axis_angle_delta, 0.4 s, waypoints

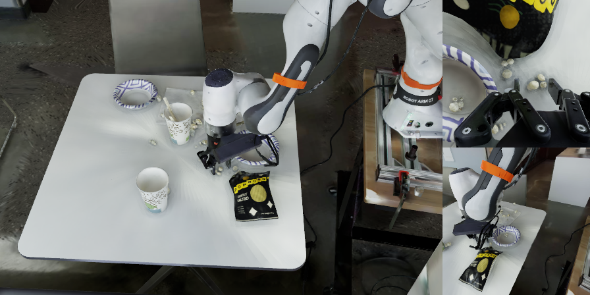R 545 317 16, 0 -1 -100, 76 65 -1, 48. Camera 351 1224 1105, 14 -66 -73, -98 -20 0

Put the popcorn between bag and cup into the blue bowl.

position: 0.3 0.3 -0.3; rotation: 0.62 -0.25 -0.75 0.7; gripper: 0.4
